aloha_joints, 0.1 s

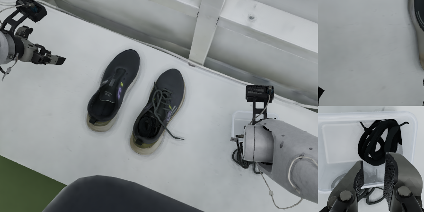R joints 27 -73 -62 -96 47 33 12, 474 -186 89, 39 -7 -92, 33 -92 21, 21. L joints 98 -28 -102 -106 21 -2 -61, 406 432 182, 48 -16 -86, -17 -98 9, 111. Camera 195 3 1022, 22 10 -97, 42 -91 0
[1.702, -0.486, -1.784, -1.857, 0.358, -0.031, -1.072, 0.92, 0.473, -1.269, -1.085, -1.679, 0.825, 0.571, 0.207, 0.17]

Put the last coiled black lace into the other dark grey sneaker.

[1.702, -0.486, -1.784, -1.857, 0.358, -0.031, -1.072, 0.93, 0.433, -1.265, -1.110, -1.579, 0.793, 0.512, 0.233, 0.16]
